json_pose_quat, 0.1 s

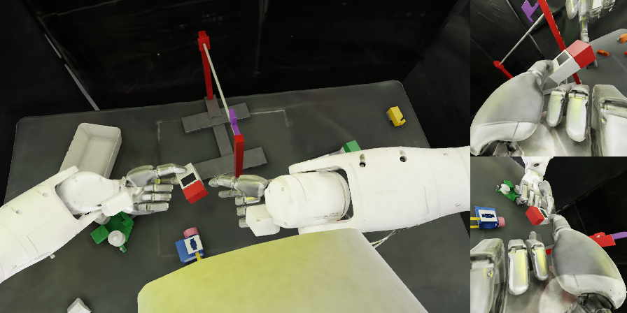R 372 31 202, 28 92 -29, 15 25 96, 46, tips -54 -68 201, -50 -123 200, -27 -77 97, -7 -79 92, 11 -86 81. L 436 98 159, -2 -97 24, -17 -23 -96, 26, tips -47 76 195, -48 112 195, -27 78 98, -5 80 94, 13 86 84. Camera 171 32 800, 41 -7 -91, -17 -99 0
{"right": {"position": [0.372, 0.031, 0.202], "rotation": [0.068, 0.149, 0.788, 0.593], "gripper": 0.046, "thumb": [-0.054, -0.068, 0.201], "index": [-0.050, -0.123, 0.200], "middle": [-0.027, -0.077, 0.097], "ring": [-0.007, -0.079, 0.092], "little": [0.011, -0.086, 0.081]}, "left": {"position": [0.436, 0.098, 0.159], "rotation": [0.075, 0.047, -0.616, 0.783], "gripper": 0.026, "thumb": [-0.047, 0.076, 0.195], "index": [-0.048, 0.112, 0.195], "middle": [-0.027, 0.078, 0.098], "ring": [-0.005, 0.080, 0.094], "little": [0.013, 0.086, 0.084]}}

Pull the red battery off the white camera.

{"right": {"position": [0.371, 0.030, 0.201], "rotation": [0.067, 0.150, 0.789, 0.592], "gripper": 0.048}, "left": {"position": [0.437, 0.093, 0.165], "rotation": [0.080, 0.032, -0.614, 0.785], "gripper": 0.000}}
